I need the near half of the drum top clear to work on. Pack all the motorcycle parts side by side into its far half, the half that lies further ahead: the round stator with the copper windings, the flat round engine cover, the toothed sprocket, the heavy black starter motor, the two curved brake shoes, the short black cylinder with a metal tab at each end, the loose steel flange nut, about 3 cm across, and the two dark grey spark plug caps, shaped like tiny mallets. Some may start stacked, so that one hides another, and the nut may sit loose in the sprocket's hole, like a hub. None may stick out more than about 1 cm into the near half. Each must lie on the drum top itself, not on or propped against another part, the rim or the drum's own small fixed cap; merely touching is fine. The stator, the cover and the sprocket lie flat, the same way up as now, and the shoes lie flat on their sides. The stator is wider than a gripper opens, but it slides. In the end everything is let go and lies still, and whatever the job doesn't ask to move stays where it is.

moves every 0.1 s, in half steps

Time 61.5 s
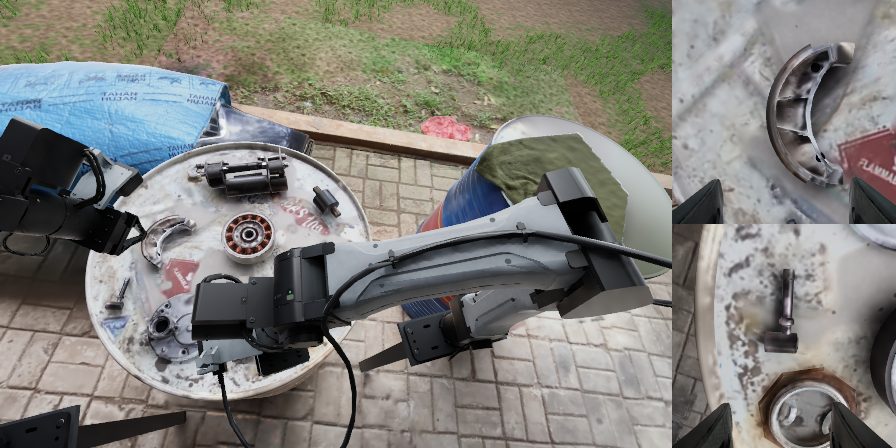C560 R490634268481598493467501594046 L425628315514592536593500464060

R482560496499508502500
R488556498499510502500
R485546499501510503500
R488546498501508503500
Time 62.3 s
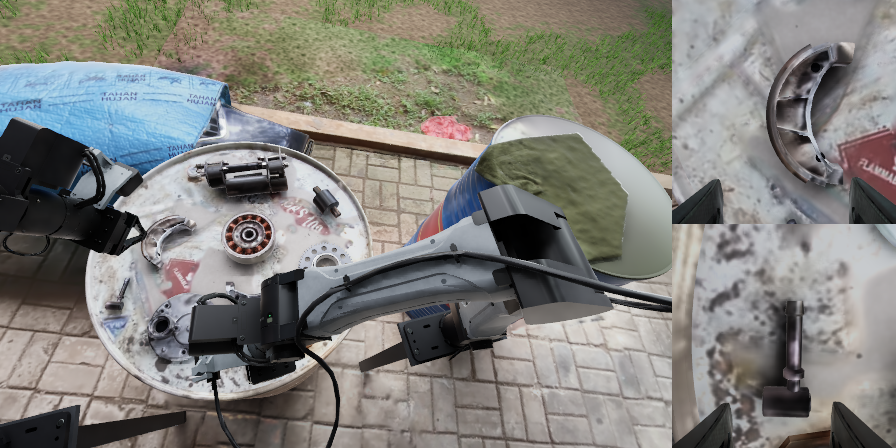C560 R486645266480598492470501595046 L425628315514592536593500464060

R504526506503508499500
R507532505503506497500
R509534505503506497500
R509532505503506497500
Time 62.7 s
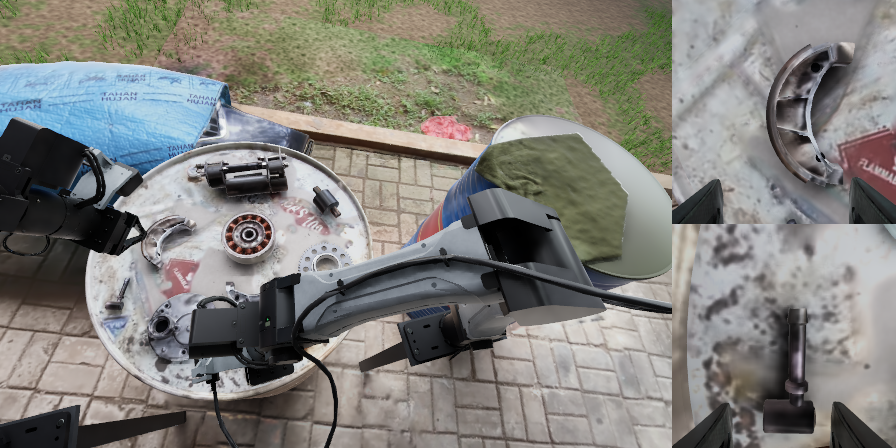C560 R486648265480598492470502595046 L425628315514592536593500464060

R508526507503506499500
R506520506503506499500
R508516507503506499500
R508514507503506499500
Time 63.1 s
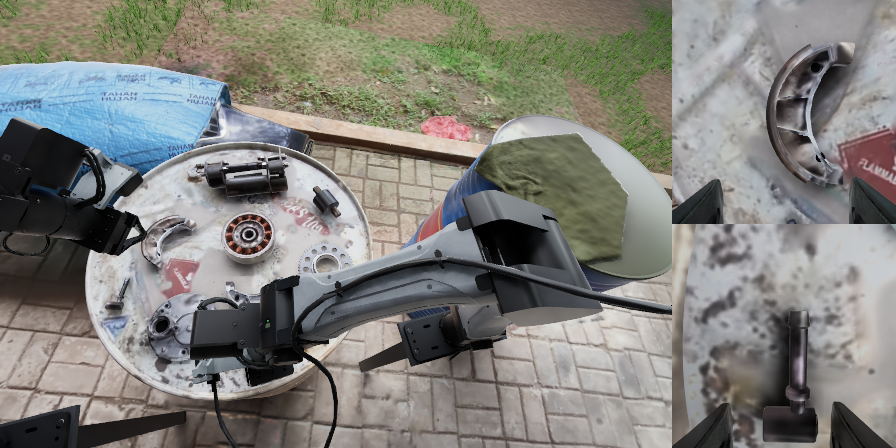C560 R485648265480598492470501596046 L425628315514592536593500464060

R510514508503506497500
R510516508503506497500
R508512507503506497500
R507508505
